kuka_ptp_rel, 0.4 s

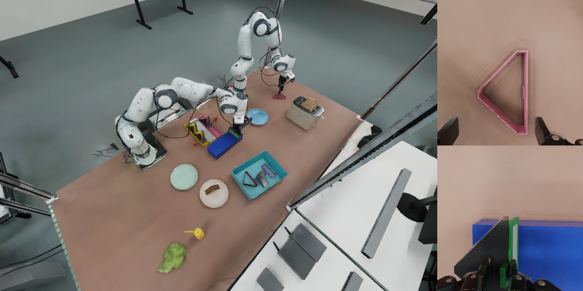R joints 84 45 -30 -80 25 118 50, 338 120 124, -2 0 -100, 0 -100 0, 24. L joints 7 -1 44 -156 1 155 10, 252 837 76, 0 0 -100, 65 -76 -1, 84. Camera 871 -572 1204, -40 38 -83, 68 73 0

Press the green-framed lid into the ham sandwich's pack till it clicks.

R: PTP_REL {A1 0.46, A2 0.10, A3 -0.48, A4 -0.15, A5 0.44, A6 0.22, A7 -0.06}
R: GRIP(14.8)
